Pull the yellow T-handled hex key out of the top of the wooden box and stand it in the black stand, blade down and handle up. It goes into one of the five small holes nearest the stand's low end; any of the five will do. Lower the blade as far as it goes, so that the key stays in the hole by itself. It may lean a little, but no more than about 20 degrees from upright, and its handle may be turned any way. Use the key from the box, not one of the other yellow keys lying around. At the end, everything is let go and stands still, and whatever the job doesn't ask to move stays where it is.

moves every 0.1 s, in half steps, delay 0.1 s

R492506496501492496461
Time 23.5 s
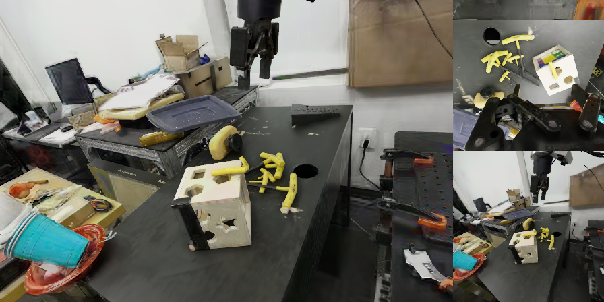C527 R510535372479598504448492415088e630431334

R483514493500484494461
R464528487500476489463
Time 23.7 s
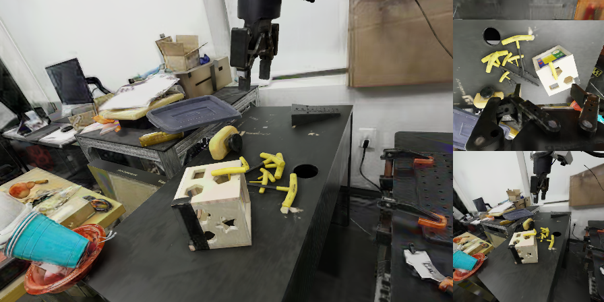C527 R510536372479598504448492415081e630431334

R445536481499470485473
R428546476501470485481
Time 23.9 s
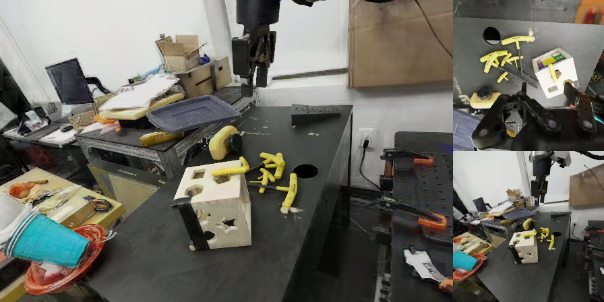C527 R509538371481598503453494412063e627431335

R417554474500470483490
R422550478499474485500
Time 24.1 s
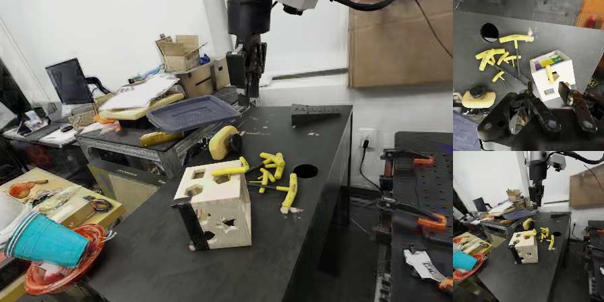C527 R505541369484599502459495409049e621431338

R423552480499474485500
R426550483500474487500
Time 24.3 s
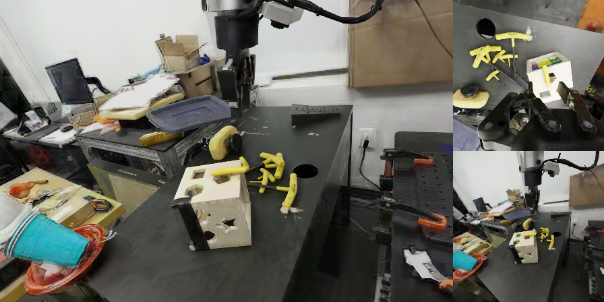C527 R500546367487599501464496407048e614431341

R433546485500476487500
R447534487500480489500
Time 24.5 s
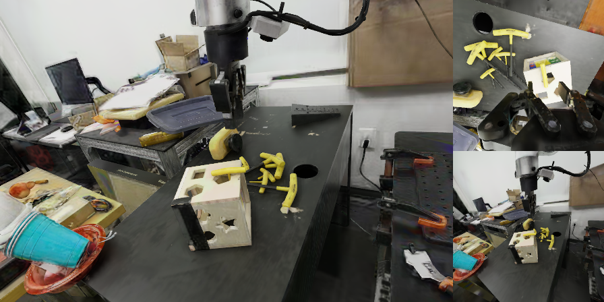C527 R495551366490600500470497405048e606432344

R459530491501482491500
R468524494501482491500
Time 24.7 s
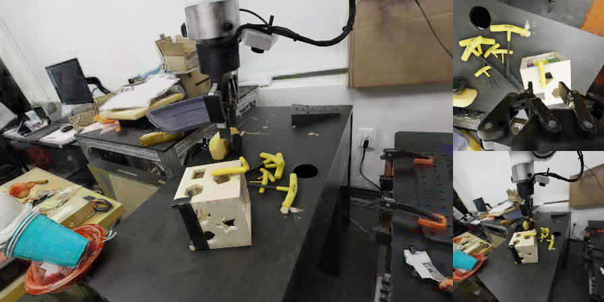C527 R492554365492600500473498404048e601433345

R473522495501482491500
R477518495499484492500
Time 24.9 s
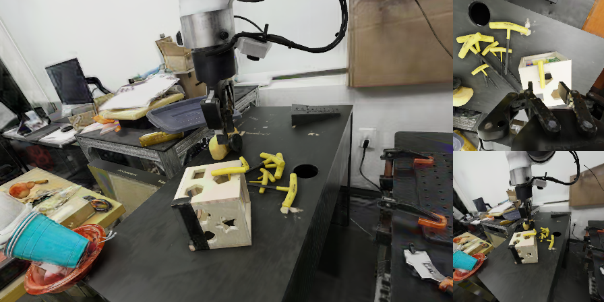C527 R491556365494600500477498403048e598434347

R479514495499486492500
R482508496500488494500
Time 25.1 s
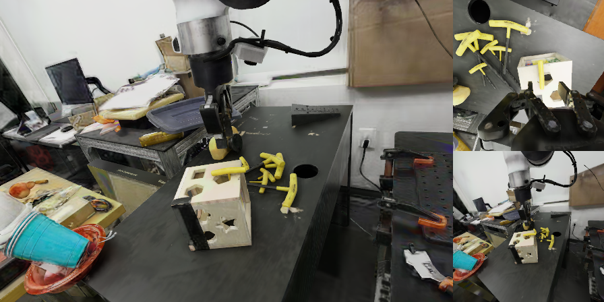C527 R490558364495600499479498402048e596435347

R486508496502486493500
R489508498502484493500
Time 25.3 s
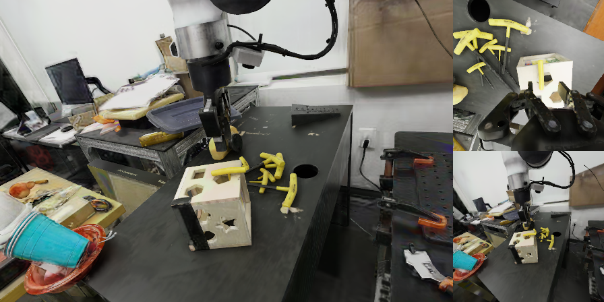C527 R489559364496600499481498402048e595435348

R490512497501482491500
R491508499501484491500
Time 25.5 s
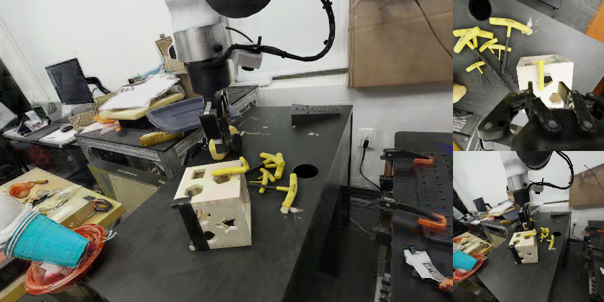C527 R489560364497600499484499401048e594436348

R491504499500488494500
R489498500501492496500
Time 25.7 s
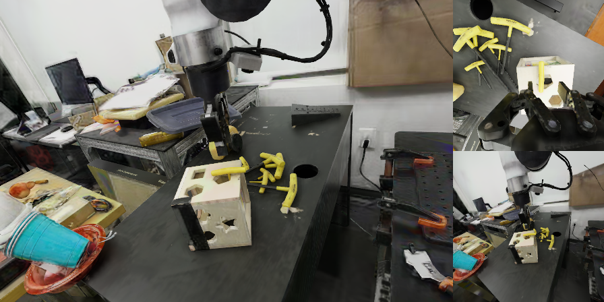C527 R489561364499600499487499401048e592436349

R491494499501494497500
R493494498501494497500
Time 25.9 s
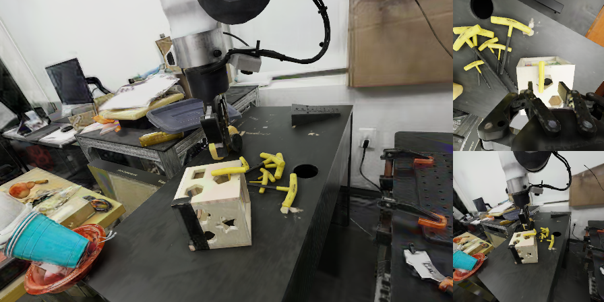C527 R489561364499600499487499401048e592436349

R493492498501494497500
R493494498
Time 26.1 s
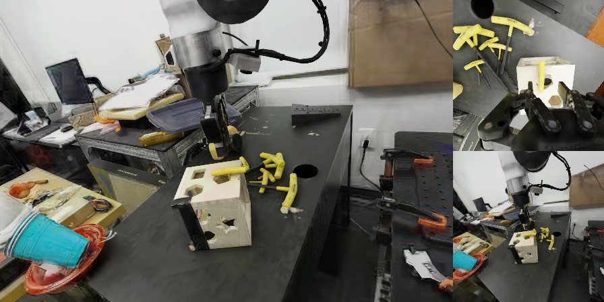C527 R489561364500600499489499401048e592436349

R496498499
R497500499
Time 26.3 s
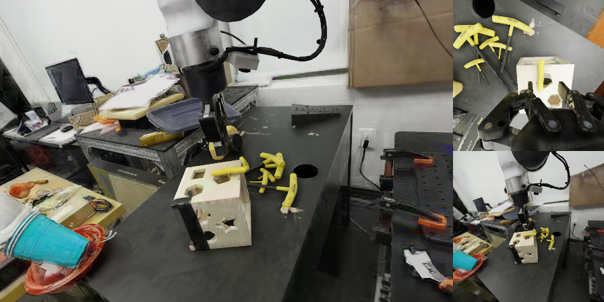C527 R488560364500600499489499401048e592437349

hold
hold
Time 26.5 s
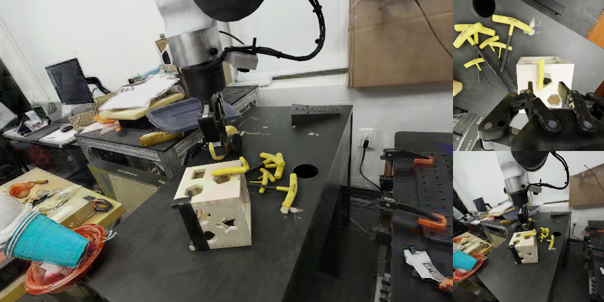C527 R488560364500600499490500401048e591437349

hold
hold
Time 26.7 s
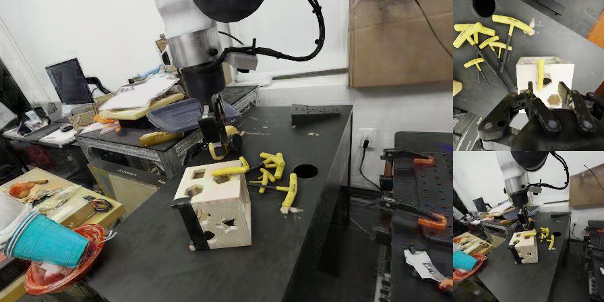C527 R488561364501600499490500401048e591437349

hold
R500512500
R500526500
R498542501
R496552499
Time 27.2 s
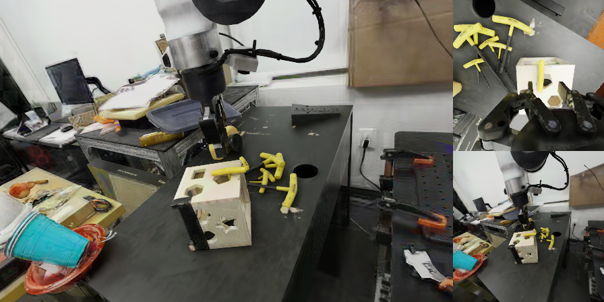C527 R489562364501600499490500400048e590437349

R492554501
R492542501
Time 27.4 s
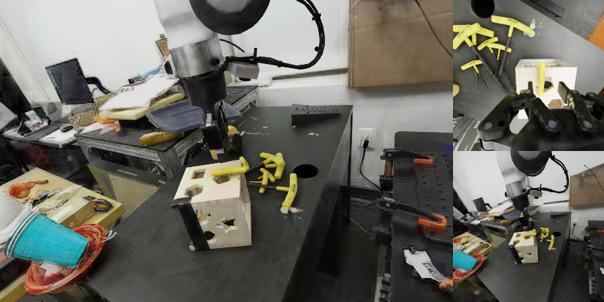C527 R489566364503600499491499400048e588438350

R494534500
R494528502502504506500
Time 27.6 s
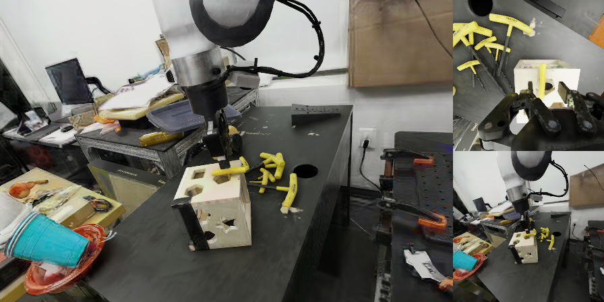C527 R489569364503600499491499400048e586439351

R494524502502504506500
R494524502502504506500
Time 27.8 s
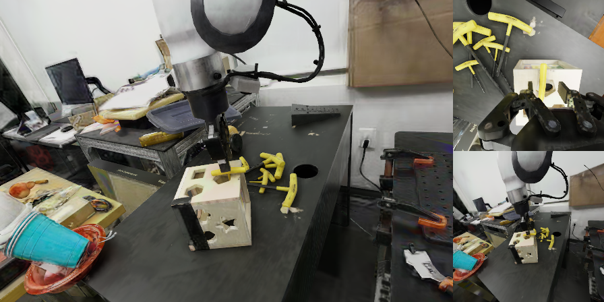C527 R488571363503600499492499400048e585440351

R496522501502506506500
R497524503502506506500
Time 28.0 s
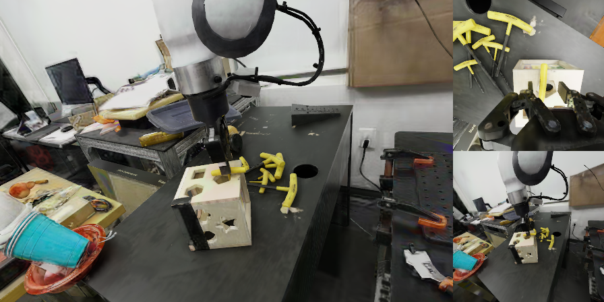C527 R488572363503600499492499400048e584440352

R497524503502506506500
R499520503502506506500
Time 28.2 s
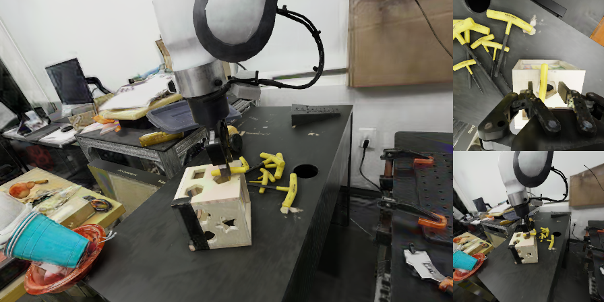C527 R488574363503600499493499400048e583441352

R499514503502506506500
R499508504502508506500
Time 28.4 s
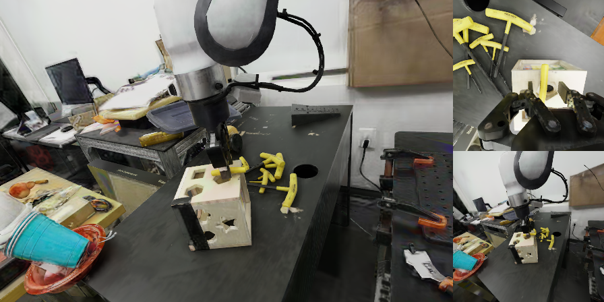C527 R488575363503600499493499400048e583441352

R499504504502508506500
R499504504502508506500
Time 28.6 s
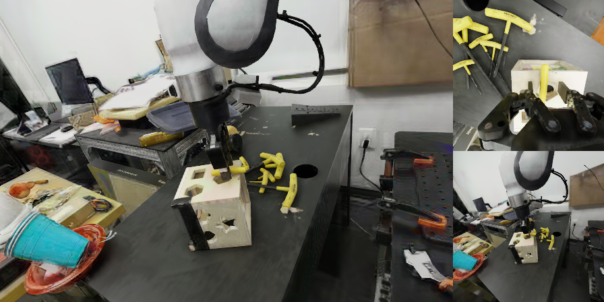C527 R488575363503600499493499400048e583441352

R499504504502508506500
R503504503501506504500
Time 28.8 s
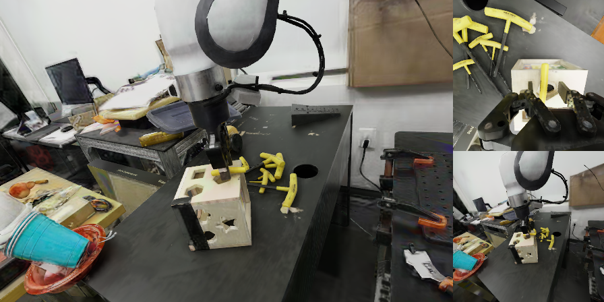C527 R487575363501600499491499400048e583441352

R505502502
R504500501
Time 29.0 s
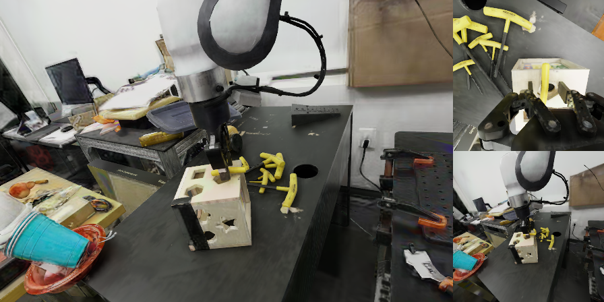C527 R487576364501600499490499401048e583441352

hold
R502496499
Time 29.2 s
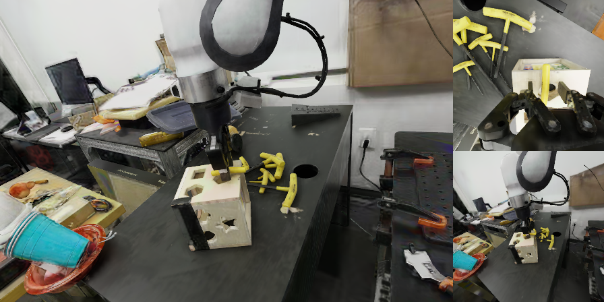C527 R488576364501600499489499401048e583441352

R502494499
R503494501
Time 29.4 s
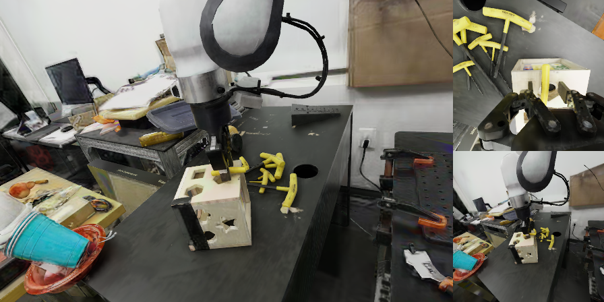C527 R488576364500600499489499401048e583441352

R503496501
R503496501
hold
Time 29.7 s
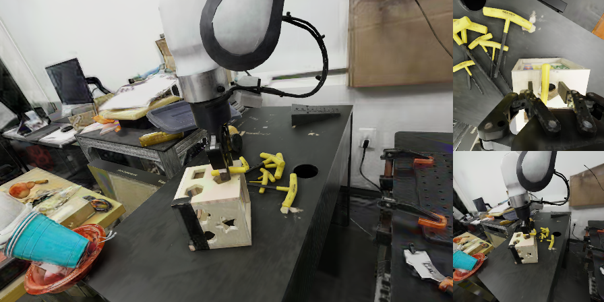C527 R488575364500600499489499401048e583441352

hold
hold
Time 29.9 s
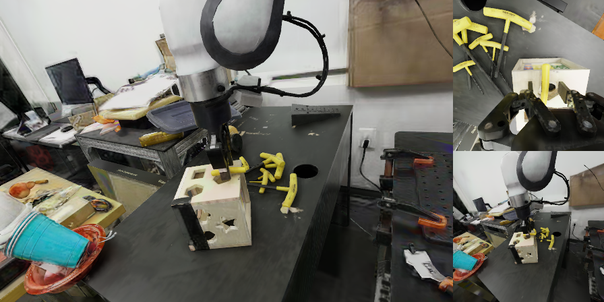C527 R488575364500600499489499401048e583441352

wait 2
R502500499500500500460
R500500500500500500460
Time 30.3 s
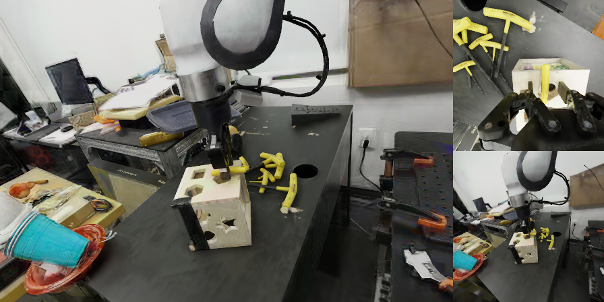C527 R488575364500600499489499401047e583441352

R500500500500500500460
R500500500500500500464
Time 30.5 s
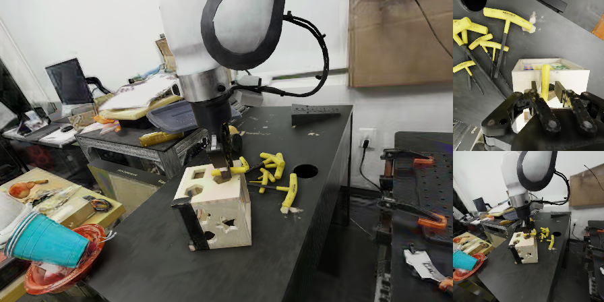C527 R488575364500600499489499401032e583441352

R500500500500500500473
R500500500500500500481
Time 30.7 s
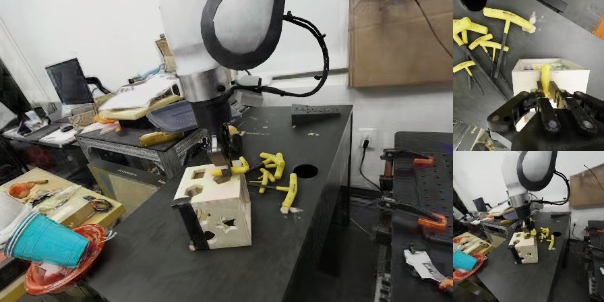C527 R488575364500600499489499401013e583441352

R500500500500500500488
R500500500500500500488
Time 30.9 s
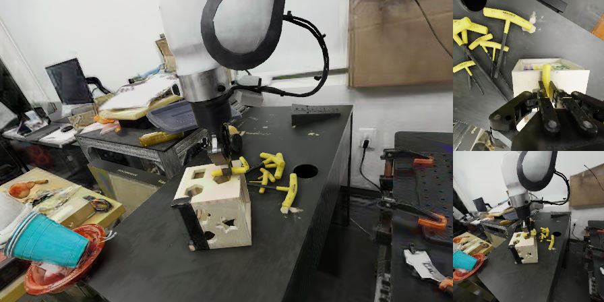C527 R488575364500600499489499401013e583441352

R500500500500500500488
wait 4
R497486499
R495474498
R492446494
R490422491
